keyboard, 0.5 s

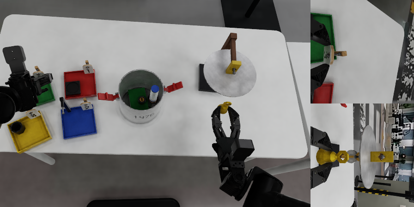R 307 810 299, 7 21 98, 100 0 -7, 25. L -355 884 434, -16 77 62, 97 1 23, 35. Camera 962, 8 93 36, 100 -8 0

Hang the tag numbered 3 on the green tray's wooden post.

R> a7 r5 s6 k1 q4 l1 x25 L> a1 f1 w2 x35
